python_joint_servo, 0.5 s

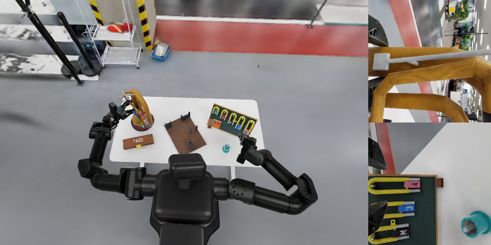R joints -102 -103 117 -138 67 -12 61, 406 -414 207, 63 -27 -73, 39 92 0, 55. L joints -16 62 -13 -83 55 6 -38, 605 373 271, 78 -59 -21, -61 -79 -1, 49. Camera -147 -10 1415, 47 3 -88, 5 -100 -1
right.servo_j([-1.787, -1.802, 2.048, -2.416, 1.162, -0.210, 1.059])
right.gripper.move(0.055)
left.servo_j([-0.287, 1.084, -0.223, -1.447, 0.951, 0.110, -0.658])
left.gripper.move(0.049)

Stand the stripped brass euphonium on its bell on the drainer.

left.servo_j([-0.266, 1.039, -0.226, -1.398, 0.930, 0.039, -0.658])
left.gripper.move(0.025)
